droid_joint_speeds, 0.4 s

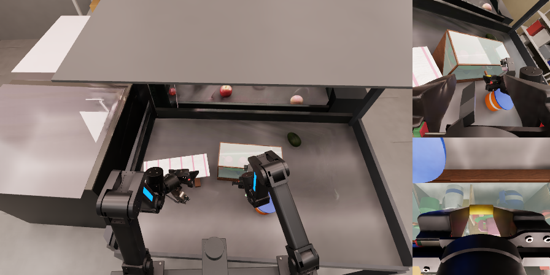R joints 16 154 54 54 17 19, 422 -176 113, 70 -9 -71, 13 99 0, 38. L joints -7 109 27 54 39 161, 363 97 333, 60 -71 -38, -43 -68 59, 63. Camera -84 30 1219, 57 0 -82, -3 -100 -2

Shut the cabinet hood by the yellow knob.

[0.00, 0.02, 0.02, 0.01, -0.01, -0.01, 0.28, 0.00, 0.00, 0.00, 0.00, 0.00, 0.00, 0.24]
